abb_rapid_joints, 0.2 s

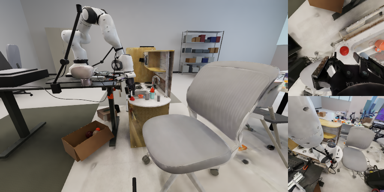R joints -37 53 2 -114 -10 172 2, 488 -311 113, 7 -3 -100, 46 89 1, 67. Camera 503 -1257 468, 9 93 -35, 100 -10 0
MoveAbsJ [-36.7,52.7,2.4,-114.3,-10.0,172.2,2.2], vmax, fine, tool0;
g_MoveTo 66.8;

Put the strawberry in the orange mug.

MoveAbsJ [-35.2,56.4,1.1,-111.9,-10.0,174.3,3.1], vmax, fine, tool0;
g_MoveTo 66.6;
